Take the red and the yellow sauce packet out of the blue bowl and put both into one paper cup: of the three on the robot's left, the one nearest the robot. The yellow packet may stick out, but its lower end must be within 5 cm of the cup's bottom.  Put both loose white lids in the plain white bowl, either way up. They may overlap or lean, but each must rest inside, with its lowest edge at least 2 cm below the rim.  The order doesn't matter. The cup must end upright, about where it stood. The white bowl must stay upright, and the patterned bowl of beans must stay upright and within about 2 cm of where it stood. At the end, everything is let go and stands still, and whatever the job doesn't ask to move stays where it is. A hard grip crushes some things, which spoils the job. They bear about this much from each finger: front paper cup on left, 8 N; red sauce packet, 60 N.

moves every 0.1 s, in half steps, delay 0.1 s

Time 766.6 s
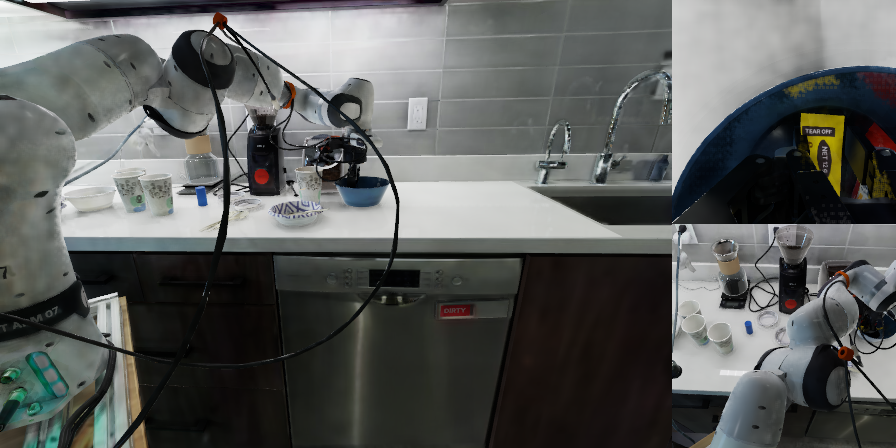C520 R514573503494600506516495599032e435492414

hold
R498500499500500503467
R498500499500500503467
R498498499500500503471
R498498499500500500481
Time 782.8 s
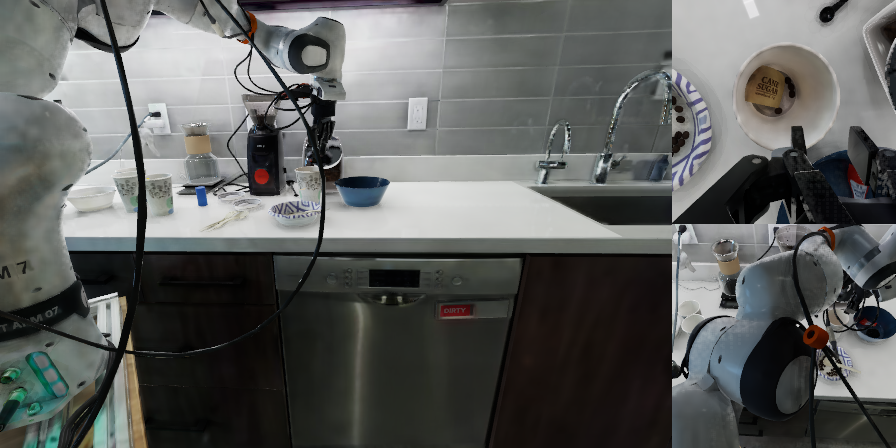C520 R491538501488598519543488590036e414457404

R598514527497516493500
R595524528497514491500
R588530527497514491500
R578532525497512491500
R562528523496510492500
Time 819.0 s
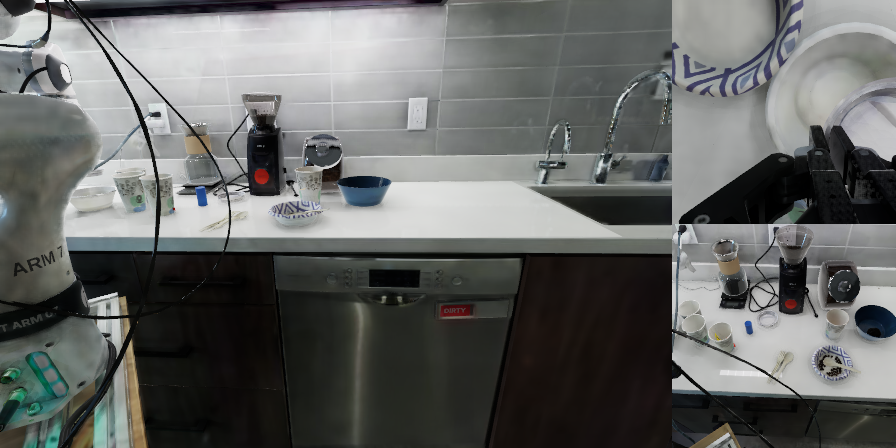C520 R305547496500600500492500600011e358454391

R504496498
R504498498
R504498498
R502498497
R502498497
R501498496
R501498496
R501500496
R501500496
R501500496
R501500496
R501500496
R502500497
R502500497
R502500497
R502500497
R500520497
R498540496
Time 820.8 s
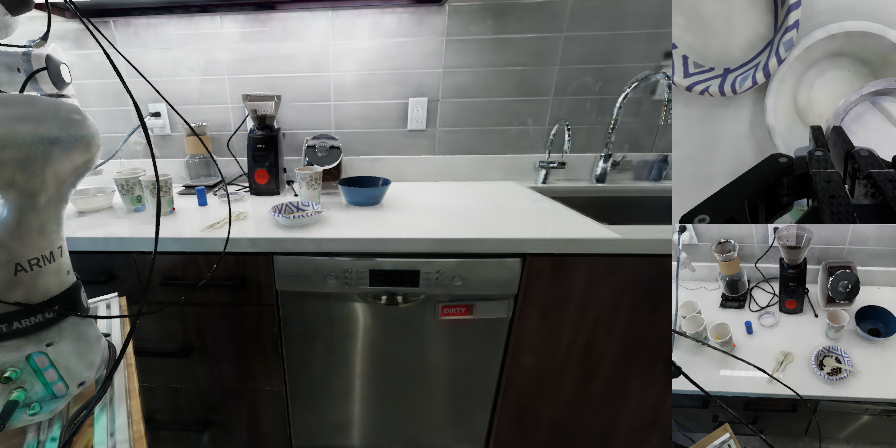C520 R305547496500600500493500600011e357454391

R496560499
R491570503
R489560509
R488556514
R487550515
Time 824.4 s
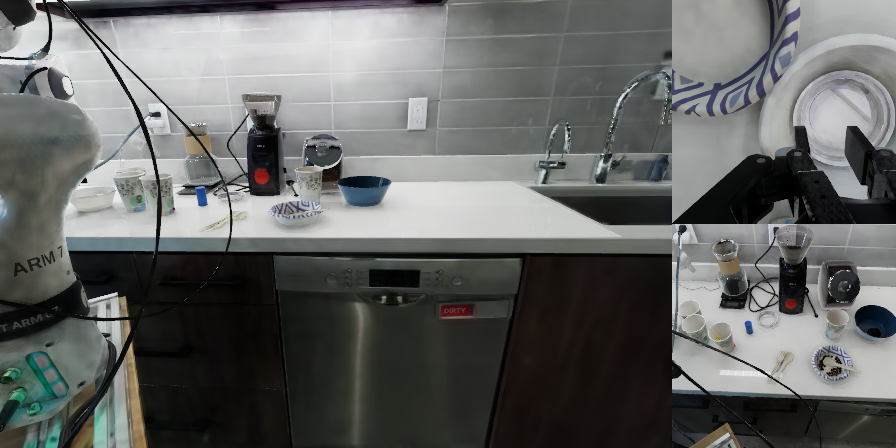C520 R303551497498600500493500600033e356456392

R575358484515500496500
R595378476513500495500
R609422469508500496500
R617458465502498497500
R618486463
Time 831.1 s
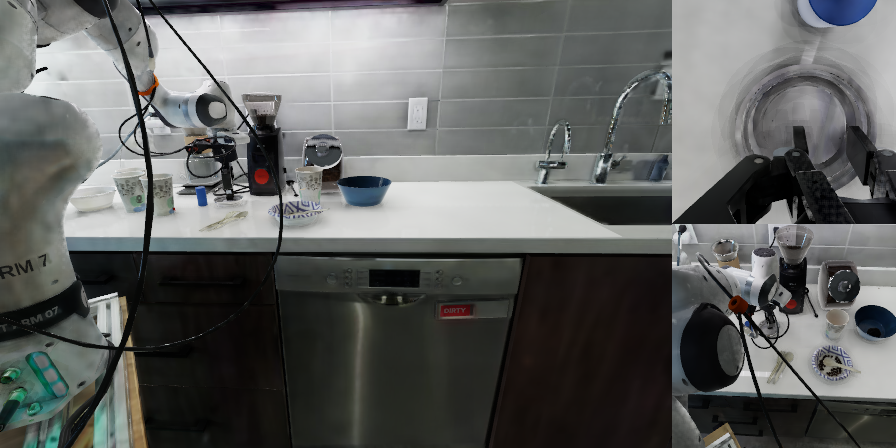C520 R413572511500600500476500597034e385456406

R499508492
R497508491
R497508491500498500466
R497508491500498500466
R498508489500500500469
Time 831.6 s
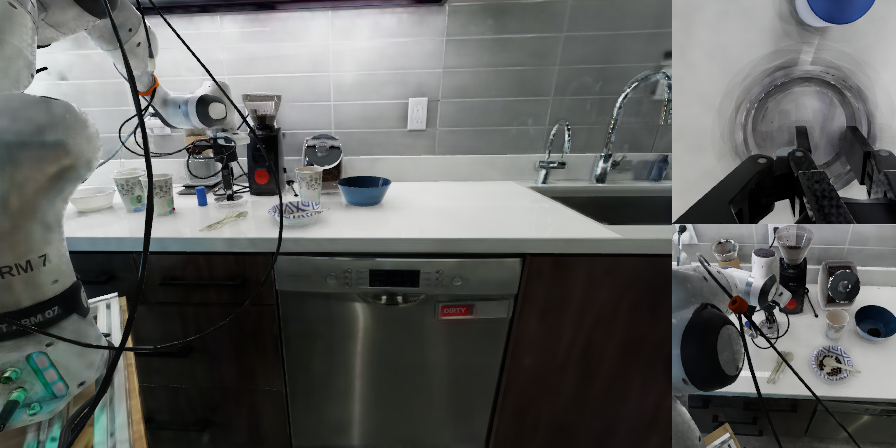C520 R413573511500600500476500597025e385456406

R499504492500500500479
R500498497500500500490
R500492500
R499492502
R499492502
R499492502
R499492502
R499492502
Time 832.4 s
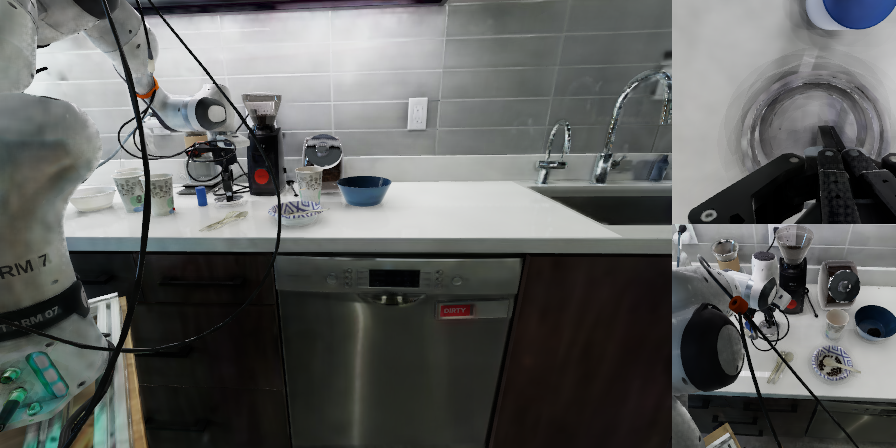C520 R413574510500600500476500597000e385456406

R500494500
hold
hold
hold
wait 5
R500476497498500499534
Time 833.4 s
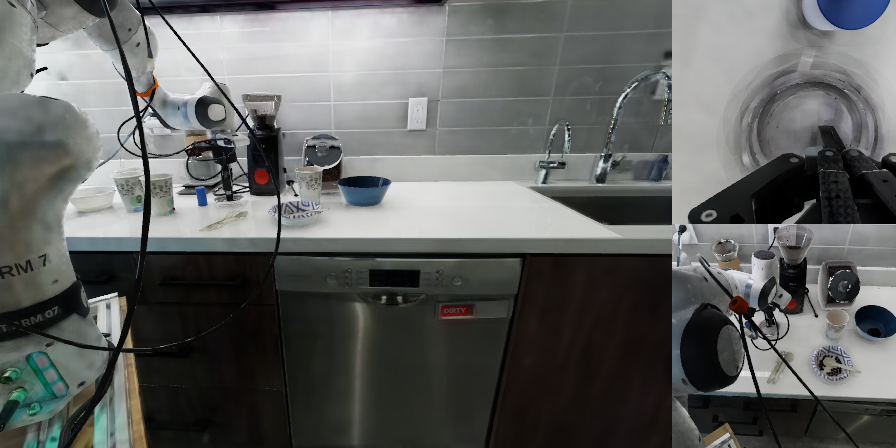C520 R413573510500600500476500597000e386456405

R501452498498500499534
R504438476500500500530
R509432455501500498521
R510456434501500498512
R508482418
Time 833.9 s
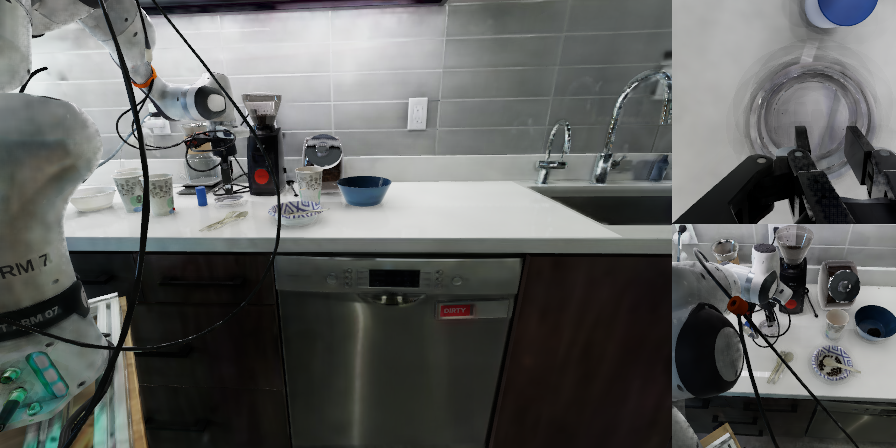C520 R414566508500600500475500597032e386452402

R505500426
R505518447
R503528468
R503532482
R501530491
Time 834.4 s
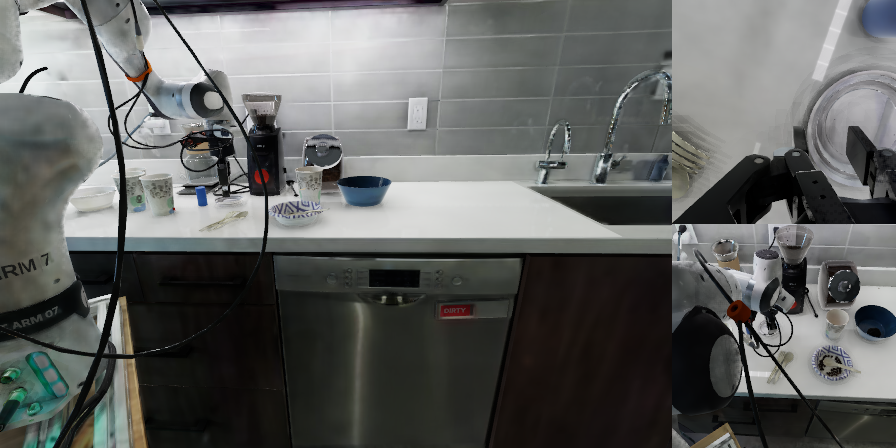C520 R415567498499600498476501597034e387447396

R501526498
R500524503
R501526506
R501528508
R500530510
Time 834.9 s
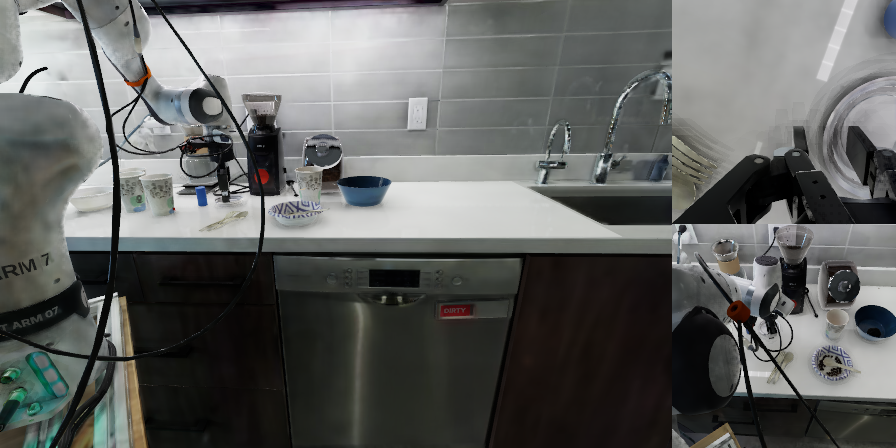C520 R415570496499600498475502597034e387447396

R501526513
R501520513
R501516513
R501512513
R501512513
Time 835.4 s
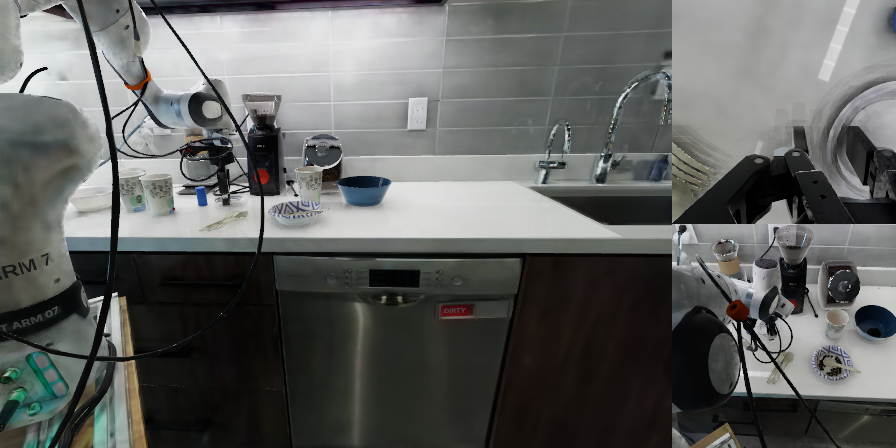C520 R415572496500600498475502597034e386448397

R501512513
R502512511
R503510507
R502506504
hold
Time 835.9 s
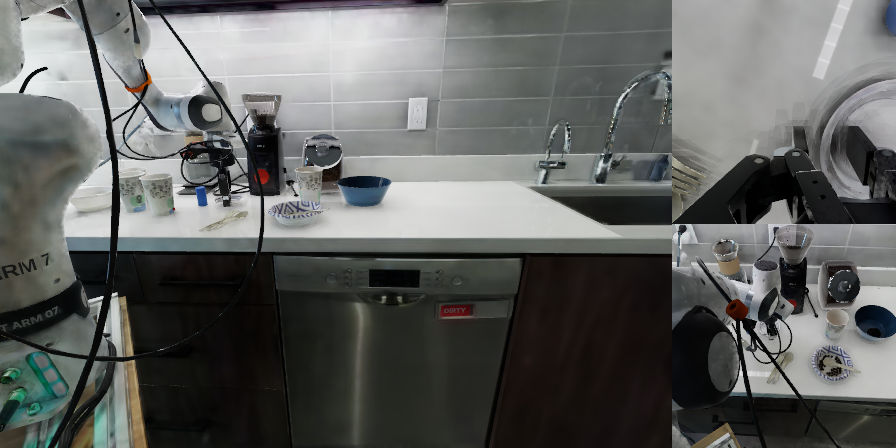C520 R415574497500600500475500597034e386448398

hold
R500496500
R500496500
R499496502
R497496500
R497496500
R497496500
R500496500
R500496500
R500496500
R500496500
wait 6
R500500497497500500466
R500500497497500500466
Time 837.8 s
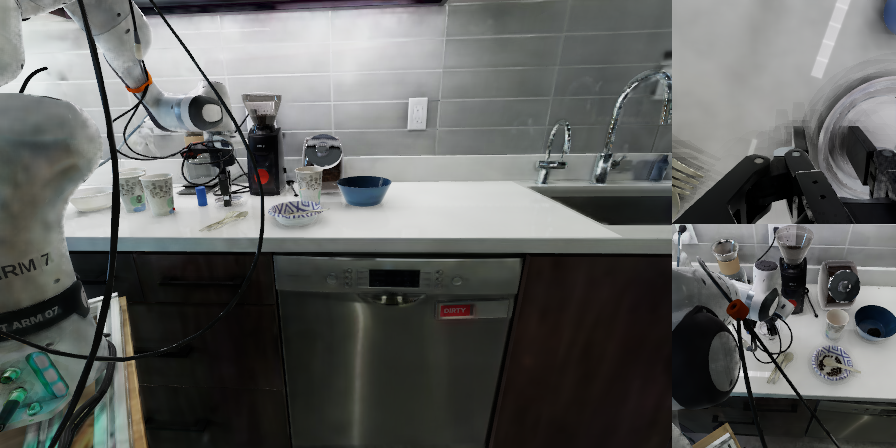C520 R415573498500600501475499597032e386448398

R500500497497500500470
R498500499498500499479
R500500500498500499489
R500500500500500500489
R500500500500500500489
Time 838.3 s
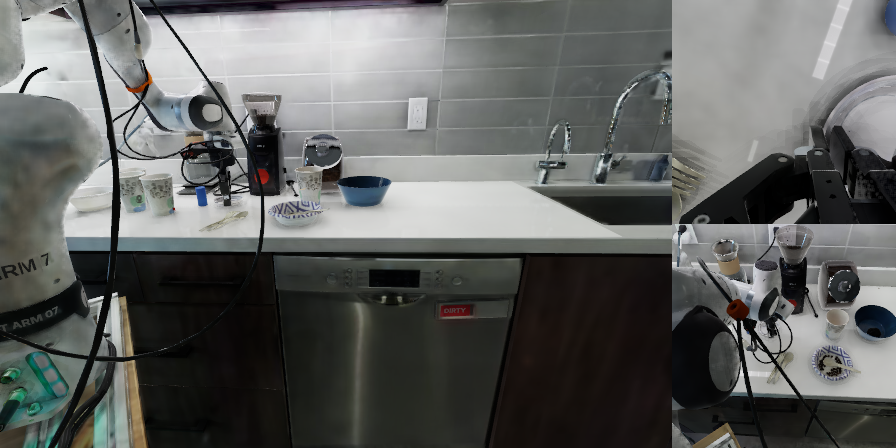C520 R415573497500600500475500597011e386448398

hold
R500476500
R500450500
R500422500
R504402498
R502394494
R499394492
R480404486498504496490
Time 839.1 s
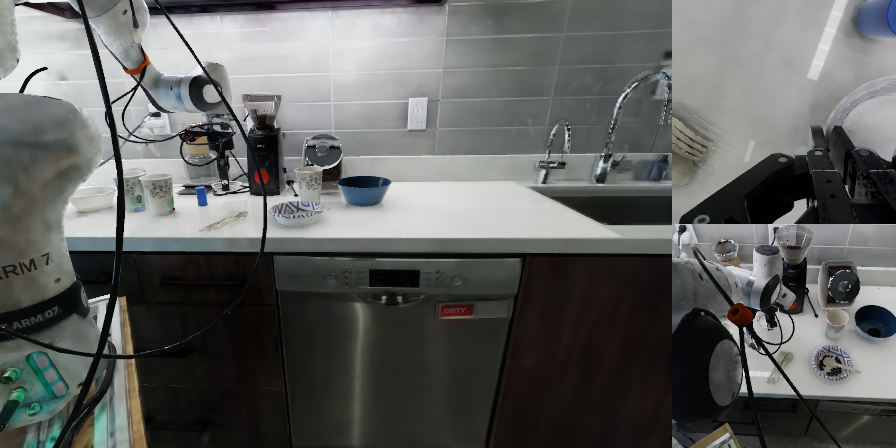C520 R415560498498600500473499596011e388444393

R464414482498504496490
R443430477499506494490
R429444475499506494490
R422452472499506494490
R421458467499504494490
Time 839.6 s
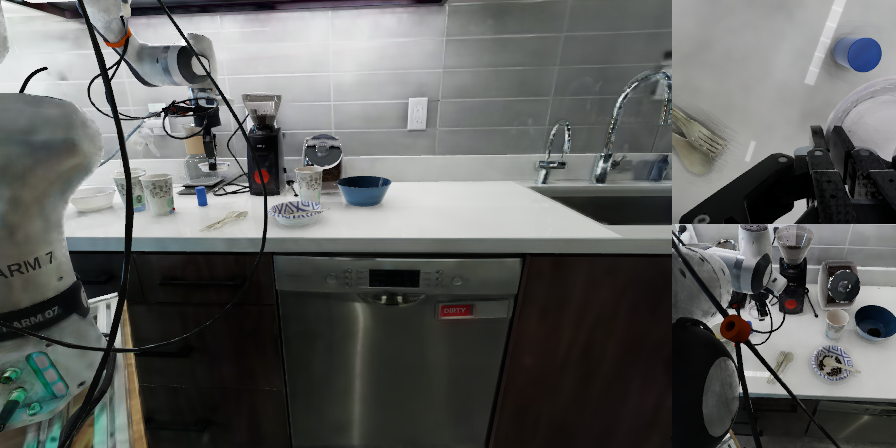C520 R406544497498600500473499596011e388438385

R423460463500504497490
R424458462500506497490
R424458462500506497490
R423458461500506497490
R421458462
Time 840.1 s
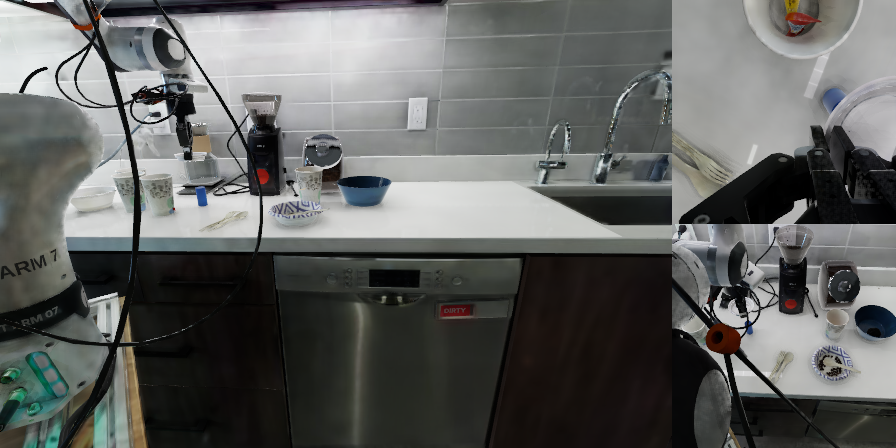C520 R391535493499600500473500596011e387435378

R420460464
R419460466
R419460466
R416464471
R415466475502504497490
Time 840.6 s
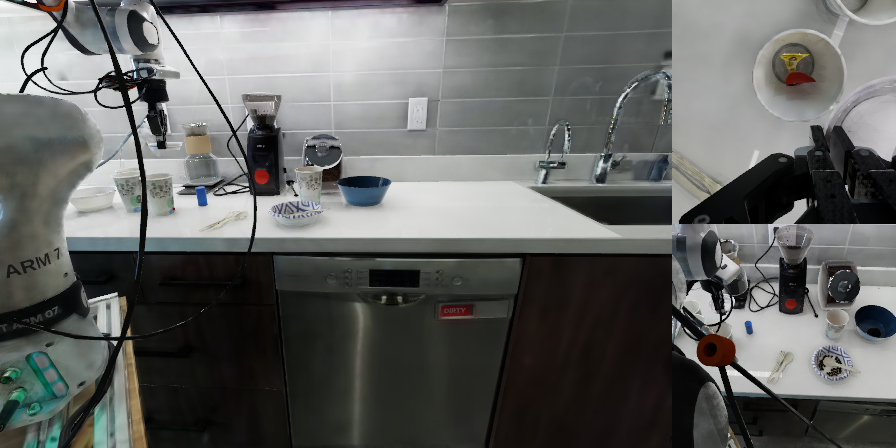C520 R375527488499600499473500596011e388433372

R414472484504504498490
R411476491504506498490
R410484500505506496490
R409490508505506496490
R408496514505506496490
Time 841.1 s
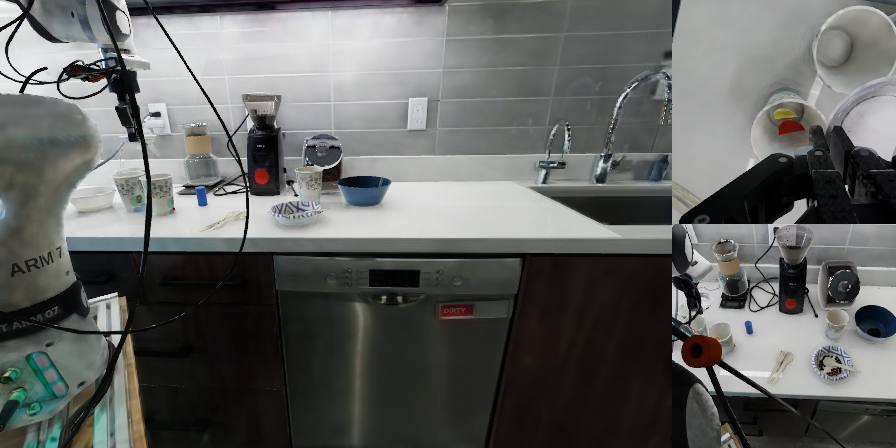C520 R358521486497600501473498596011e386432370

R407502521505506496490
R406508527505506496490
R402510532505506496490
R398512534507506497490
R394512536506506499490
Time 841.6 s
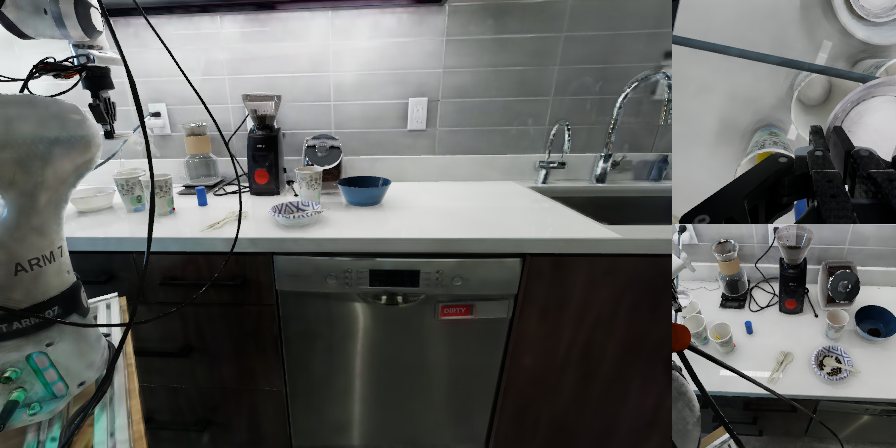C520 R341519486498600504473496596011e382433371

R393512535506506499490
R392512537507508500490
R393520535506508499490
R393528535504508501490
R403550535501506498490
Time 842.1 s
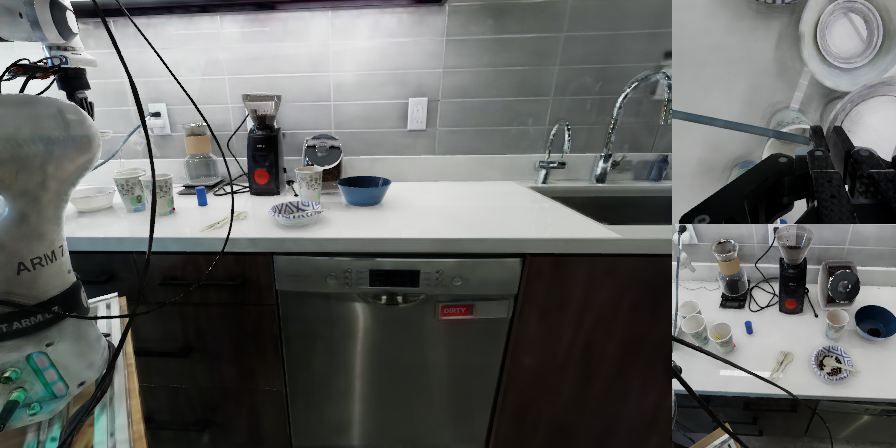C520 R324519489498600507473493596011e374437375

R414570535498506499490
R432588535495506497490
R446596533495506497490
R459578530495506497490
R466568528497506498490
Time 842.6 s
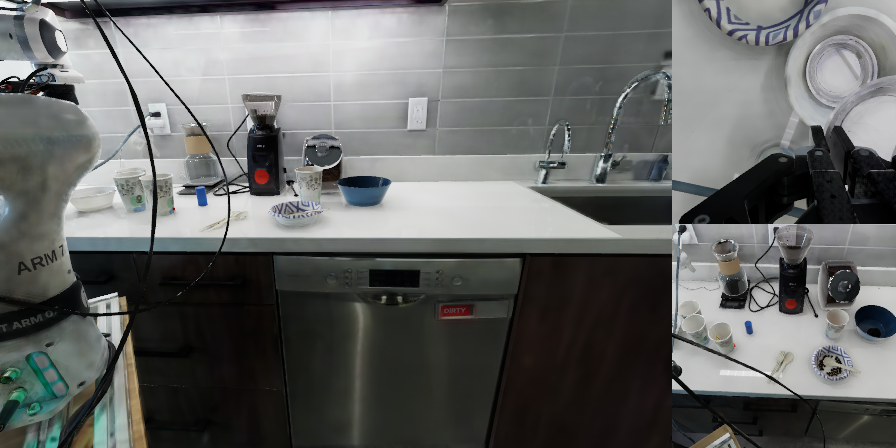C520 R312530492499600504473496596011e365443382

R470556525497506500490
R472550522497506500490
R473546521497506500490
R476540517
R477538516
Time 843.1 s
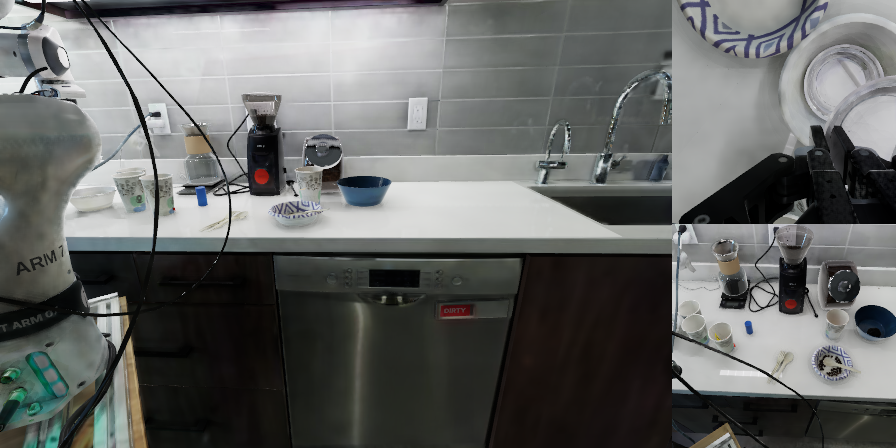C520 R309538494500600502473498596011e361448386

R478534514
R479532512497504500490
R479532512
R481534513
R482530512
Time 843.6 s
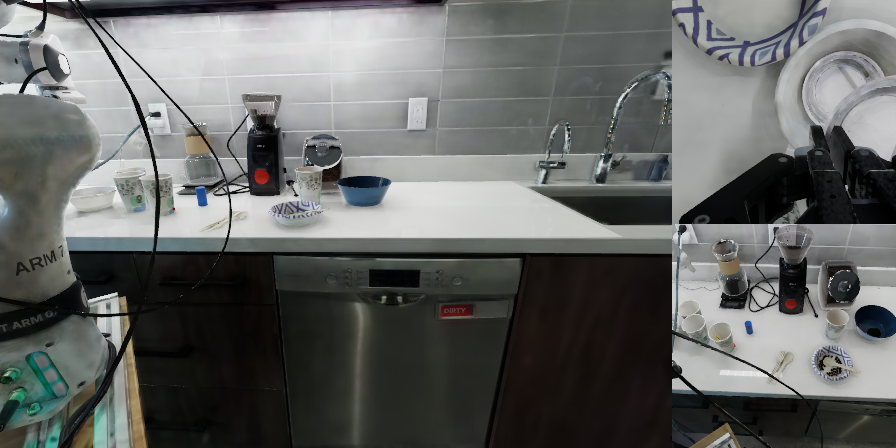C520 R307542495501600500473500596011e359451388

R485524511
R486518510
R487514508
R487514508
R488514506
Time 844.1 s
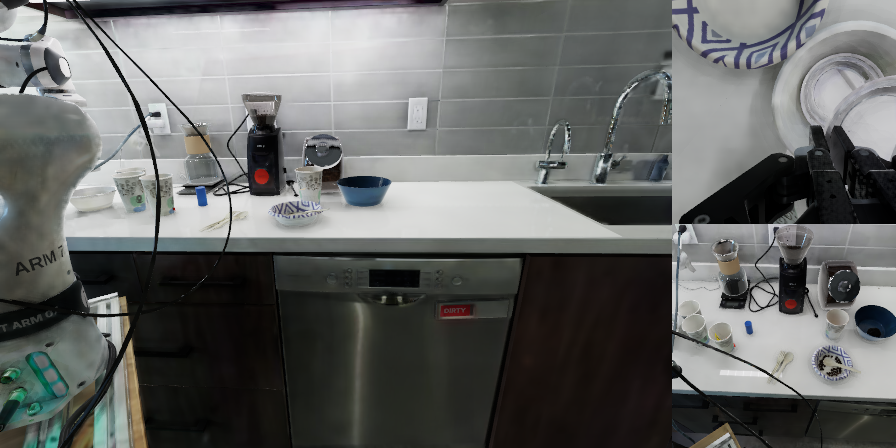C520 R307544495501600500474500596011e358452389

R490514508
R494512505
R495506504
hold
hold
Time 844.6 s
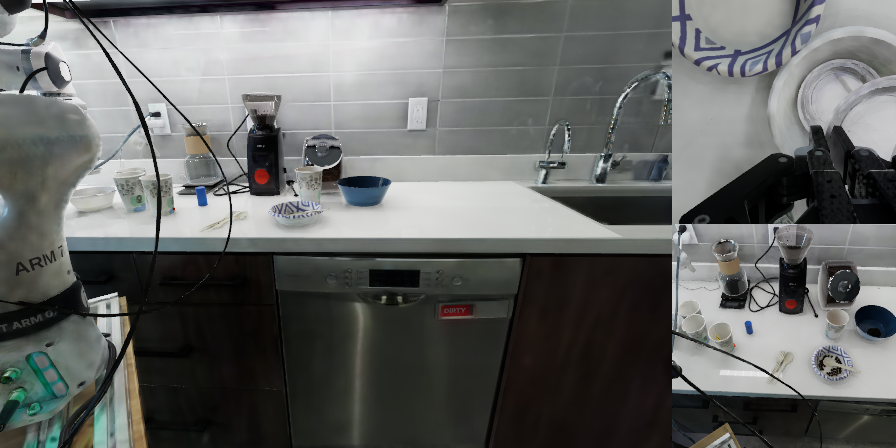C520 R305546496500600500475500597011e357454390

R500496500
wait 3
R501520498
R501540498
R501562498
R501574498
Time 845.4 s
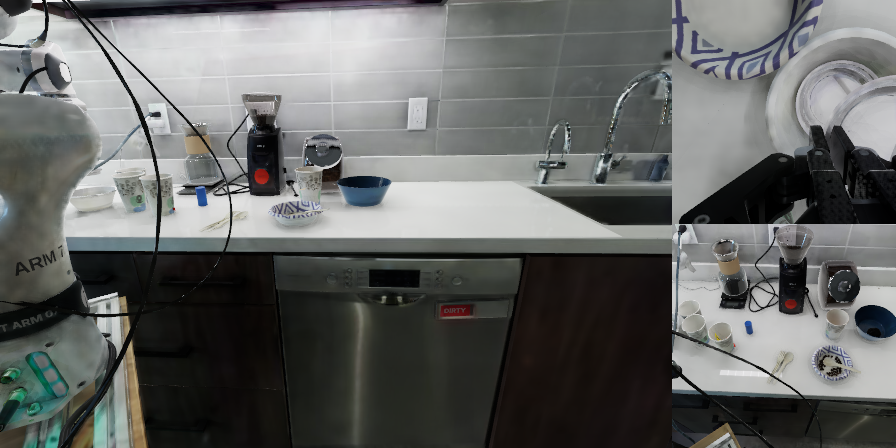C520 R305548496500600500475501597011e356455390

R503564500
R503556500
R503544500
R501536498
R502532497
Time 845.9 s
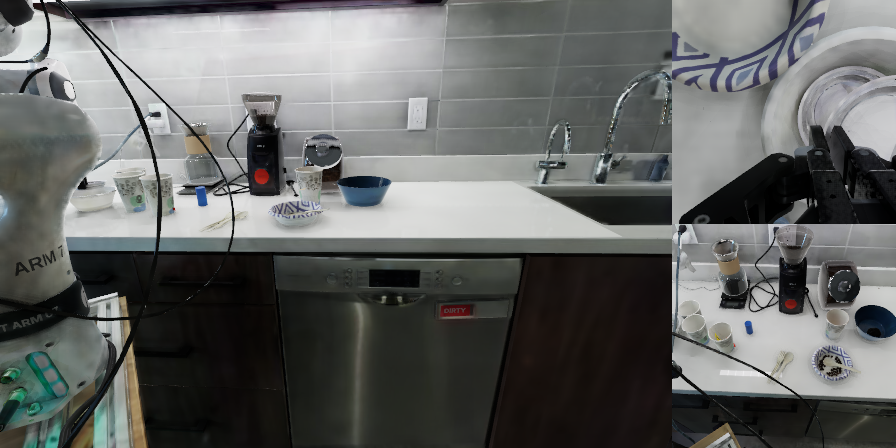C520 R305558496501600499476501597011e354458392

R502528497
R502526497
R502526497
R502526497
R504526498
